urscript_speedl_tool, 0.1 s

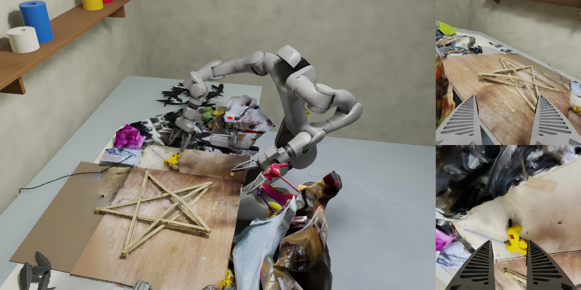R -220 1171 1700, -39 91 -17, 78 22 -59, 70. L 102 1104 1328, -85 41 -33, -46 -28 84, 119. Camera 1247, 0 56 83, 100 0 0

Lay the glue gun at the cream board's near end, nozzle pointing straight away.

speedl(in_tool([0.015, 0.004, 0.131, -0.03, 0.03, 0.03]), a=5) # right
rq_move(107) # right
speedl(in_tool([0.000, 0.000, 0.000, 0.00, 0.00, 0.00]), a=5) # left
rq_move(2) # left
